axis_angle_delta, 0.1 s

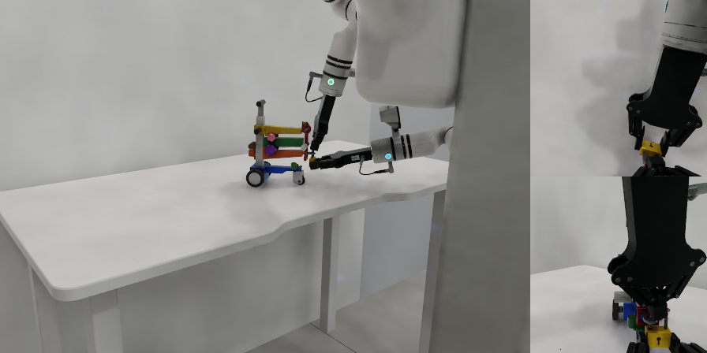R 306 -70 54, 79 56 -25, 58 -81 1, 28. L 307 -65 97, 28 4 -96, -73 66 -19, 0. Camera -465 763 318, 73 -63 -26, -65 -76 0

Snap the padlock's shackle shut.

right position: 0.0 0.1 0.5; rotation: 0.66 -0.72 0.22 0.5; gripper: 0.0
left position: 0.0 0.1 -0.3; rotation: 0.94 -0.16 0.30 0.2
